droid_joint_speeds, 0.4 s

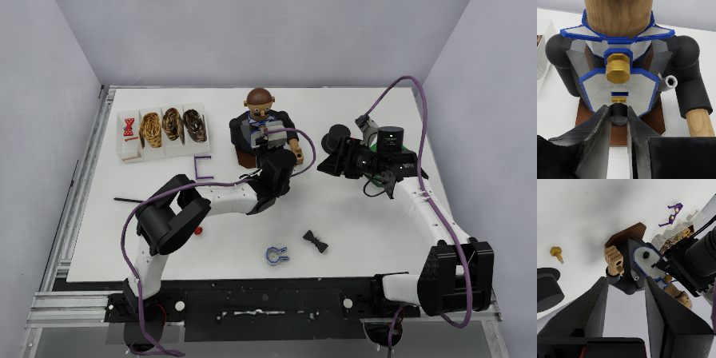R joints 4 74 52 -18 -35 19, 326 -173 171, 58 62 -53, -27 76 59, 41. L joints -53 117 71 35 -63 -12, 423 -2 149, 98 18 -9, 19 -98 4, 15. Camera -170 17 962, 50 -3 -87, -2 -100 3

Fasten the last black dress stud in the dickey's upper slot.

[-0.01, 0.00, 0.00, -0.01, 0.01, 0.00, 0.56, 0.00, 0.00, 0.00, 0.00, 0.00, -0.01, 1.00]
